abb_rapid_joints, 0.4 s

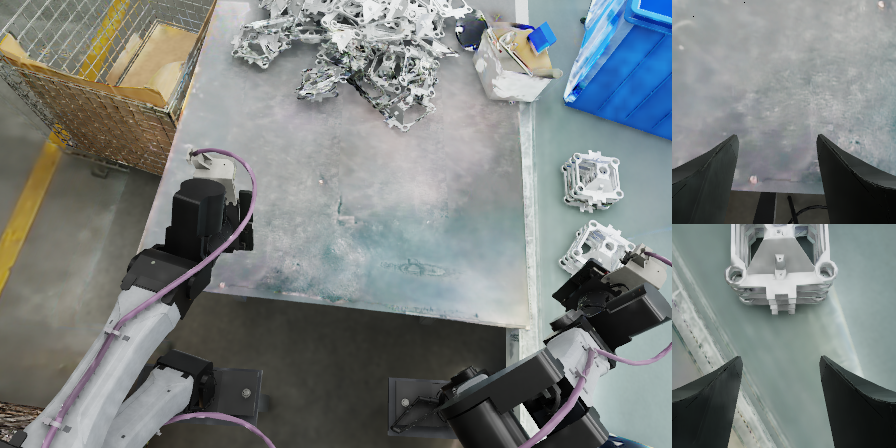R joints -58 71 25 9 -18 -12, 208 -474 75, 67 -48 -57, -59 -80 -2, 58. L joints -15 56 40 -27 -11 -9, 278 185 154, 75 -1 -66, -1 -100 0, 58. Camera -24 -14 875, 39 2 -92, 5 -100 1
T_ROB_R: MoveAbsJ [-57.6,71.4,25.1,9.3,-17.5,-11.8], vmax, fine, tool0;
T_ROB_R: g_MoveTo 57.7;
T_ROB_L: MoveAbsJ [-14.5,55.8,40.4,-26.6,-10.6,-9.3], vmax, fine, tool0;
T_ROB_L: g_MoveTo 58.1;

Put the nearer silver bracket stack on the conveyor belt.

T_ROB_R: MoveAbsJ [-57.5,70.6,26.9,8.1,-17.9,-12.0], vmax, fine, tool0;
T_ROB_R: g_MoveTo 57.9;
T_ROB_L: g_MoveTo 58.2;
